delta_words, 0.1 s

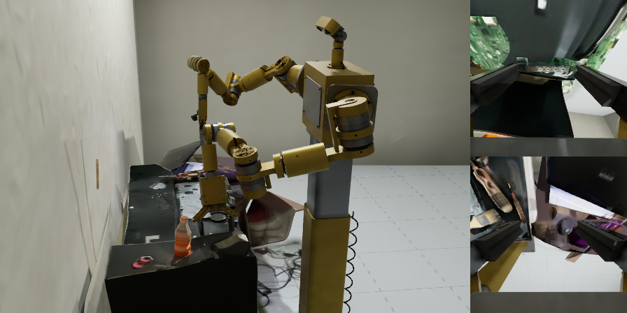R -158 750 2237, -3 100 0, -9 0 100, 91. L -59 853 1482, 10 93 -35, 96 0 27, 91. Camera 864, 0 34 94, 100 0 0

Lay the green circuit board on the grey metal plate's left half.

R tipaway 0 L close 2
